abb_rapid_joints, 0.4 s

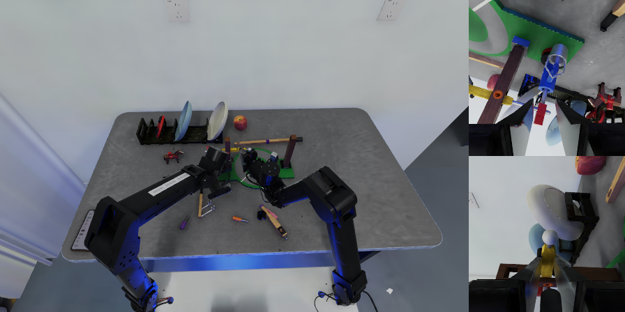R joints 31 124 59 66 1 88, 489 -6 128, 87 50 -1, 1 -4 -100, 14. L joints -34 97 70 -21 -25 134, 413 109 139, 72 0 -70, -25 93 -26, 25. Camera -106 49 832, 63 -3 -78, -4 -100 1
T_ROB_R: MoveAbsJ [31.4,123.8,58.7,66.0,1.4,87.6], vmax, fine, tool0;
T_ROB_R: g_MoveTo 13.7;
T_ROB_L: MoveAbsJ [-33.5,96.8,69.6,-21.4,-24.6,134.5], vmax, fine, tool0;
T_ROB_L: g_MoveTo 24.6;

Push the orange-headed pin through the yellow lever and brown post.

T_ROB_R: MoveAbsJ [32.0,124.3,59.3,65.4,2.1,87.5], vmax, fine, tool0;
T_ROB_R: g_MoveTo 0.0;
T_ROB_L: MoveAbsJ [-31.3,98.2,75.4,-36.9,-11.9,119.9], vmax, fine, tool0;
T_ROB_L: g_MoveTo 25.4;
